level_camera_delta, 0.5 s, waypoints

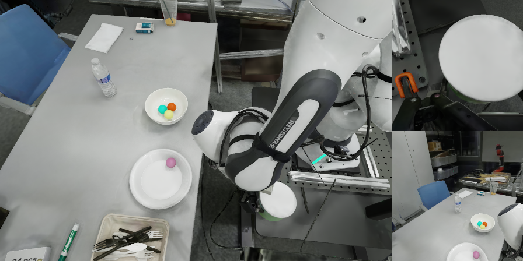R 207 688 175, 57 77 -28, -40 -4 -91, 87. Camera 776, 0 86 51, 100 0 0

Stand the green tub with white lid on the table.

R343476584504439498486
